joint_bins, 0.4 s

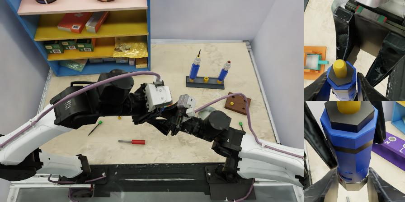R joints 65 49 34 23 -6 1, 129 18 317, 32 94 14, 95 -32 -2, 28. L joints -69 71 96 -54 3 13, 124 1 380, 27 -83 -49, -96 -22 -16, 26. Camera -165 22 949, 49 0 -87, -1 -100 0

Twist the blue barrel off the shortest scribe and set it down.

152 132 129 132 177 128 0 102 128 122 134 72 109 0
